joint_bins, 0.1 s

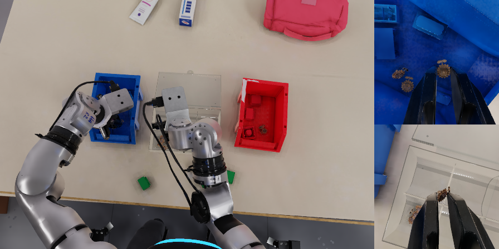R joints -72 21 -16 22 44 92 -57, 335 72 69, 45 25 -85, 35 -93 -9, 10. L joints -76 62 -70 25 -34 41 -55, 326 218 31, 15 -27 -95, -82 -57 3, 13. Camera 112 6 767, 30 4 -95, 13 -99 0

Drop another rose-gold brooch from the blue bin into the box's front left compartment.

129 128 131 132 134 128 126 17 128 128 128 128 128 128 128 0
